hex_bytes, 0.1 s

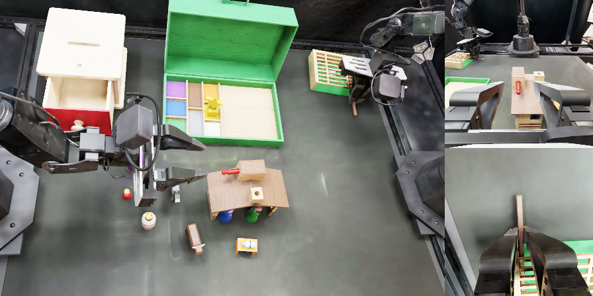R 469 686 558, 0 98 -19, -100 1 6, 5. L 70 542 279, 98 12 12, 13 0 -99, 40. Camera 700, 17 86 48, 98 -19 0

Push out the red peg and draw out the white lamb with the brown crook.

8027FB801800800800FFF800800800800800800402
